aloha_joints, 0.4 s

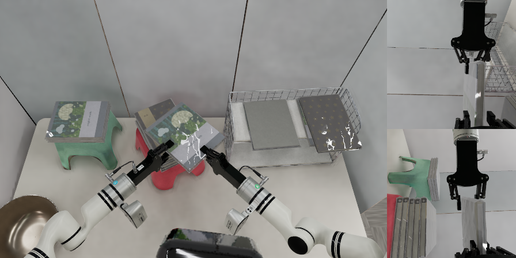R joints 25 83 -157 -93 74 -39 246, 415 -35 291, 71 70 0, 0 0 100, 12. L joints -6 -95 124 88 2 24 52, 426 66 289, 71 -71 0, 0 0 -100, 34. Camera -2 3 1048, 54 -1 -84, -1 -100 0
[-0.110, -1.658, 2.173, 1.539, 0.029, 0.421, 0.915, 0.57, 0.437, 1.456, -2.745, -1.618, 1.299, -0.677, 4.302, 0.20]

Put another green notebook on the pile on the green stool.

[-0.114, -1.662, 2.171, 1.533, 0.029, 0.426, 0.915, 0.00, 0.430, 1.459, -2.738, -1.617, 1.288, -0.667, 4.306, 0.00]
